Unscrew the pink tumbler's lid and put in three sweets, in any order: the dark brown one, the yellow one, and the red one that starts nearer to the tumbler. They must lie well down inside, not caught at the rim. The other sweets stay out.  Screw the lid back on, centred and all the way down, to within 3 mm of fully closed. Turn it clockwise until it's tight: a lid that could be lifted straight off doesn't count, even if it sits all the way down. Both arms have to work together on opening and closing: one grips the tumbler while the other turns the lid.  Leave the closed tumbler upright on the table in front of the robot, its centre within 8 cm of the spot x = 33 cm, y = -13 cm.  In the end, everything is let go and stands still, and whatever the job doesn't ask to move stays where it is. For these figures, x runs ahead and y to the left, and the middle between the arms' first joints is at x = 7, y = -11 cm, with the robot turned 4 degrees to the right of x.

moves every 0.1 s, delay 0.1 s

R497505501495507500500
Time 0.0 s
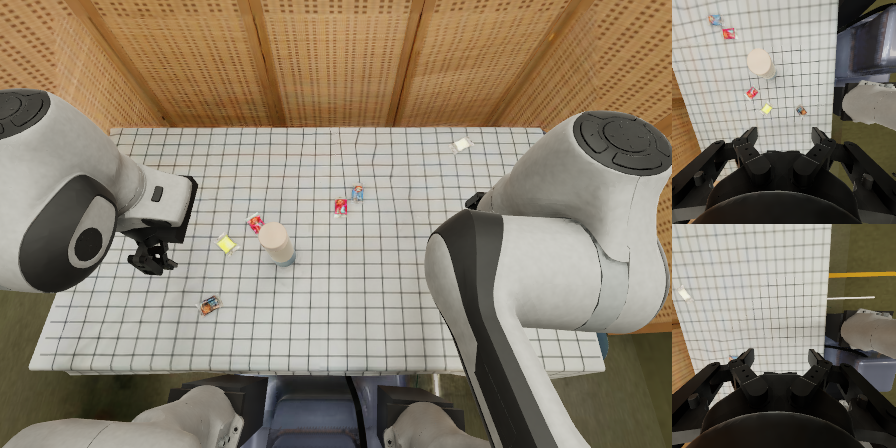C568 R557636292501600502494502400085e547552173 L431638298498600499492499400085e423552180

R494510503490513501500
R491513506487515501500
R491511508488515502500
R491510504488515501500
R491510504488516501500
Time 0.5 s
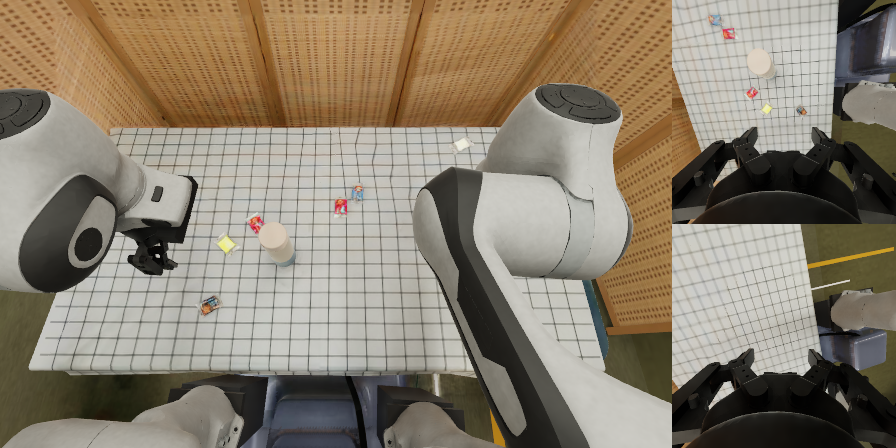C568 R554641293499599486474487404085e546547185 L431638298498600499492499400085e423552180

R490512506488516501500
R489512506488515502500
R489512505488515502500
R489512505488515501500
R488512506488515501500
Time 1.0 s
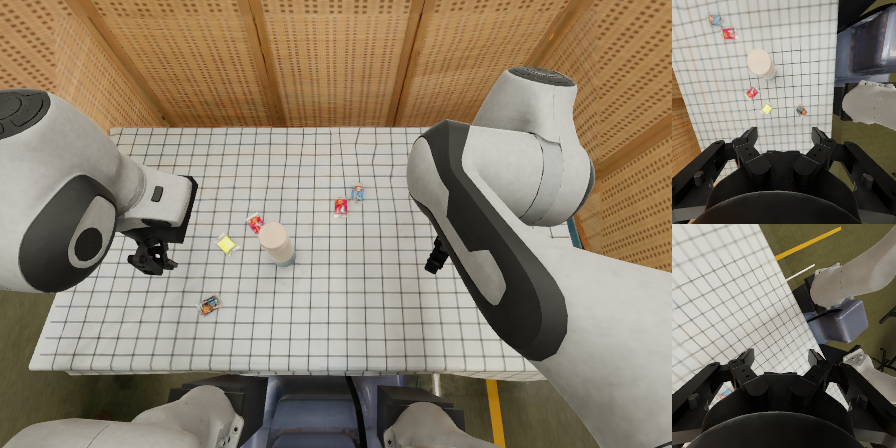C568 R548648295489593465446465423085e548544205 L431638298498600499492499400085e423552180

R487512506487515501500
R487512506488516502500
R488513505488516502500
R487513505488515502500
R486513505488515501500
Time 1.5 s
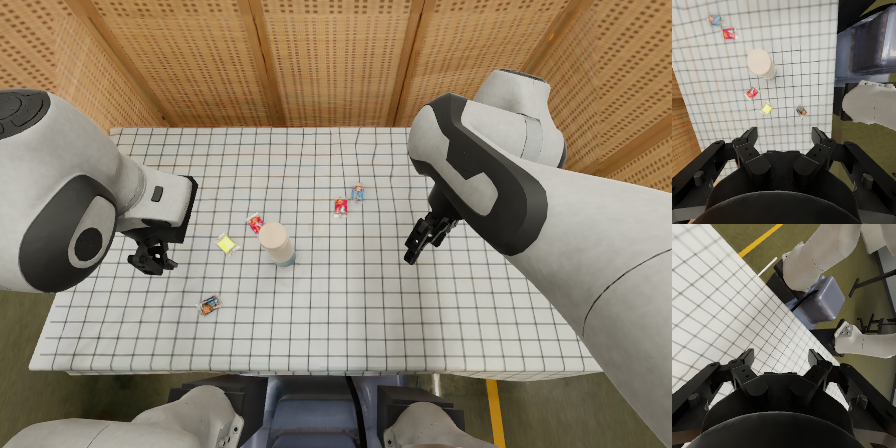C568 R542655297475583451429450451085e550545222 L431638298498600499492499400085e423552180

R485513507488515501500
R485513505488515502500
R485513505488515502500
R485513506488516502500
R485513506488516501500
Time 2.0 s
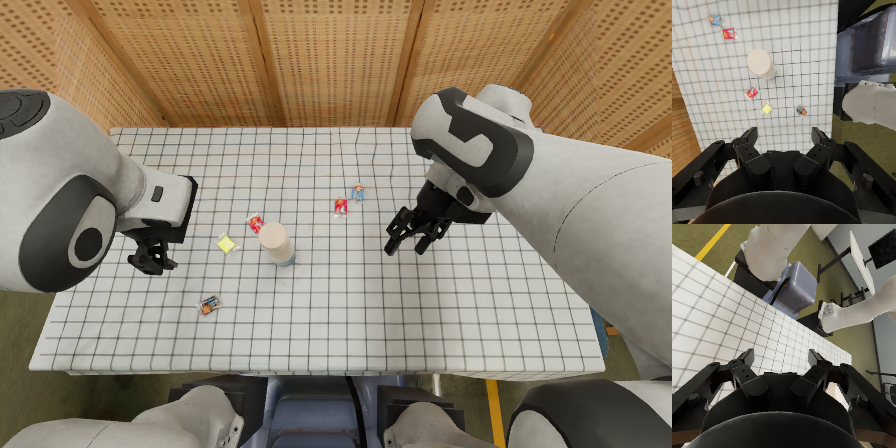C568 R534662299458571444421441485085e553549236 L431638298498600499492499400085e423552180

R484513506488515501500
R484513505488515502500
R483513505488516502500
R484513506489516502500
R483513506489515501500
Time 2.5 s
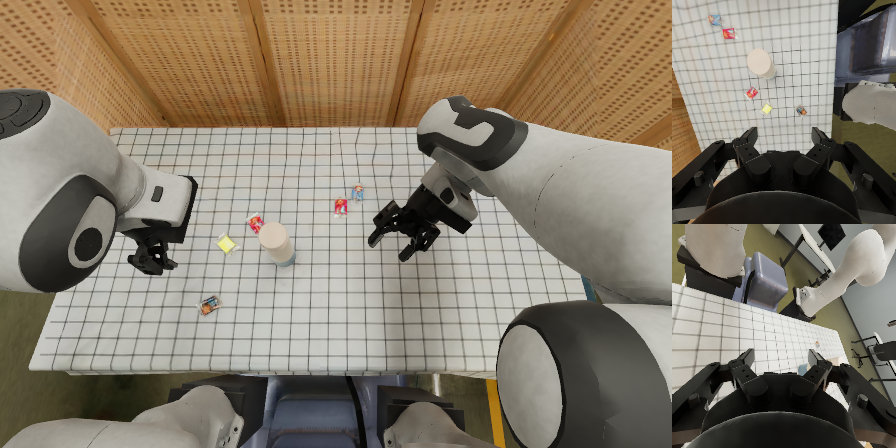C568 R526669301440558444423440521085e555554247 L431638298498600499492499400085e423552180

R481514505488515501500
R481514505488515501500
R482514505489516501500
R482513505489516501500
R481512504489516502500
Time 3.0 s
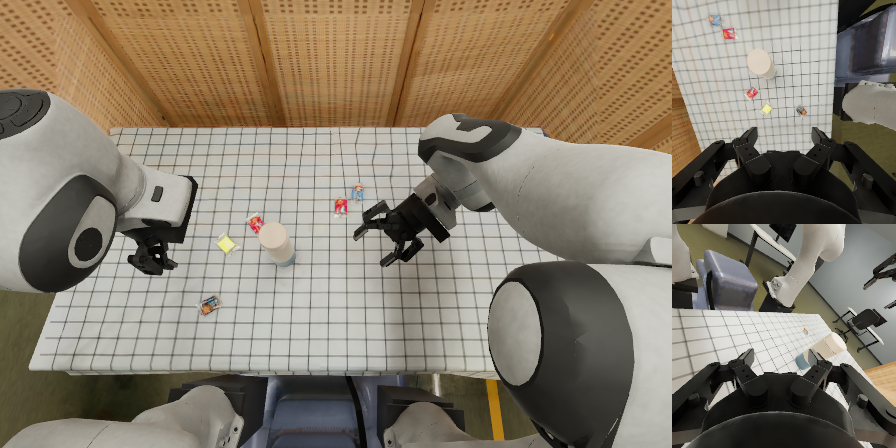C568 R516675304425545452434447554085e557558254 L431638298498600499492499400085e423552180

R481513505489515502500
R480514505488515501500
R480513505488516501500
R479512505489516501500
R480512504489516501500
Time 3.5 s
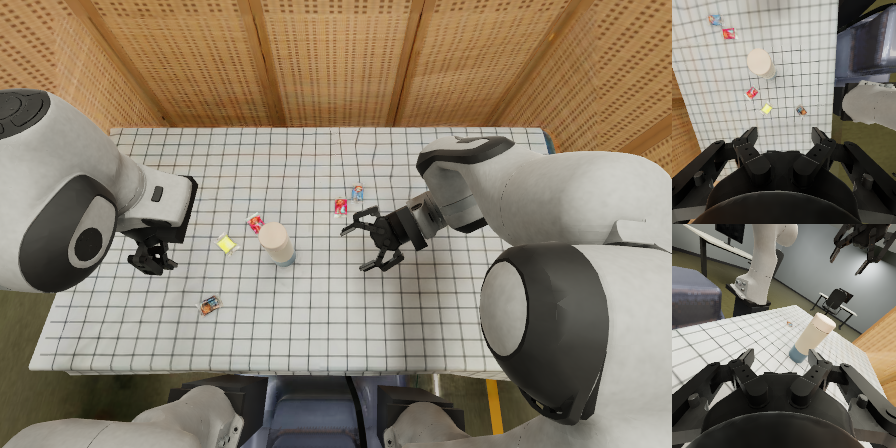C568 R507682306412535467455461580085e557561258 L431638298498600499492499400085e423552180

R479512505489515501500
R478512505489516501500
R478512504488516501500
R478511503488516501500
R478510504489515501500
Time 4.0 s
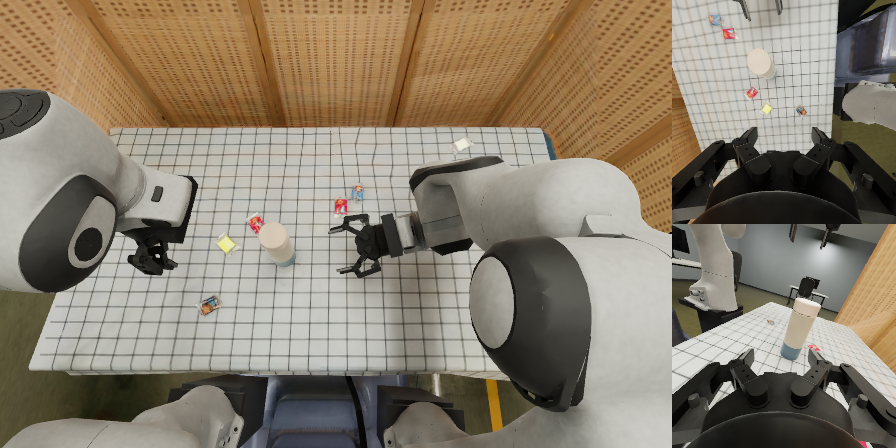C568 R497687308405528485478478595085e556563260 L431638298498600499492499400085e423552180

R478510505489515501500
R487506503493509500500
R489506502494508500500
R489505504493510501500
R485506501493510501500
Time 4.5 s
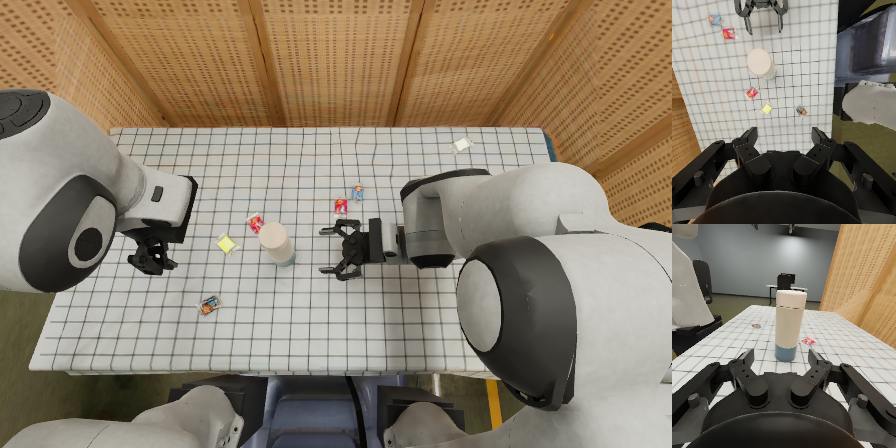C568 R488691310403526503502495600085e553564261 L431638298498600499492499400085e423552180

R490505499497505500500
R494502503
R495502503
R492503501
R491505501
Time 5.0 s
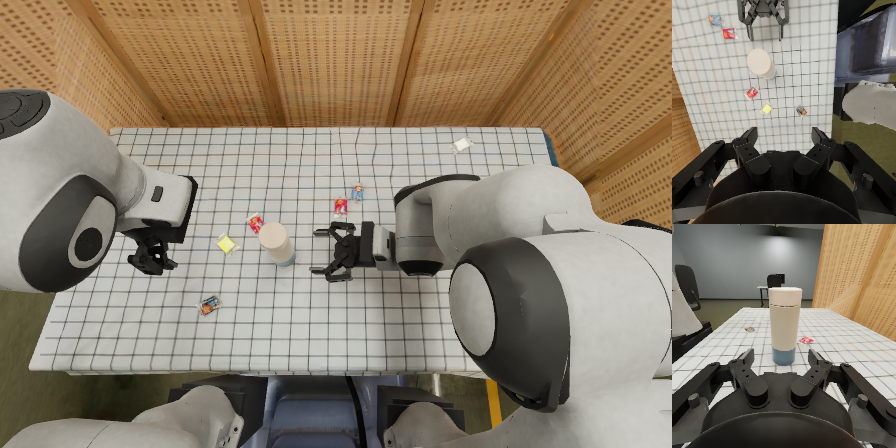C568 R484692310404526508508500600085e552565262 L431638298498600499492499400085e423552180

R493504502
R493504502
R495502501
R497502500
hold
